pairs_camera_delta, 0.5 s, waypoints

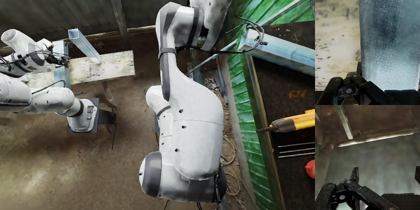R 136 -379 601, -1 -36 93, -100 -2 -2, 88. L -654 -258 950, 1 15 99, -99 15 -2, 77. Camera 948, 0 -14 -99

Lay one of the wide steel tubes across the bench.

L: position x=-1 y=+2 z=+18 rotation rx=+0.3 ry=+0.1 rz=+0.0 grip=-40
